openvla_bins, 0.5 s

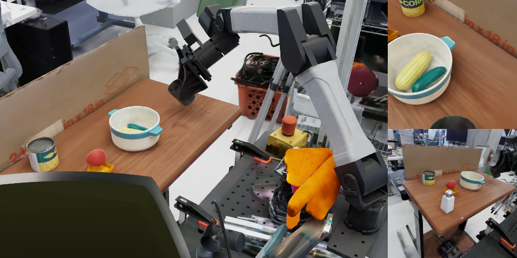R -30 -96 1226, -79 58 18, -23 -56 79, 41. Camera 687, 0 -83 -56

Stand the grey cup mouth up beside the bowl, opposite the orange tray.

115 126 150 108 91 180 91
